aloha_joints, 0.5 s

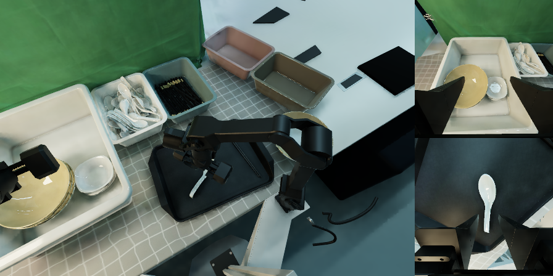R joints 44 98 72 -63 0 104, 216 -92 72, -1 0 -100, -87 -50 1, 38. L joints 1 71 82 -51 1 -1, 347 306 304, 76 -1 -65, 1 -100 2, 86. Camera -27 27 745, 44 -25 -86, -49 -87 0
[0.012, 1.244, 1.428, -0.889, 0.014, -0.012, 1.00, 0.772, 1.719, 1.249, -1.106, -0.007, 1.818, 0.44]

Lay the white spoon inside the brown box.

[0.012, 1.244, 1.428, -0.889, 0.014, -0.012, 1.00, 0.789, 1.747, 1.161, -0.990, -0.007, 1.872, 0.42]
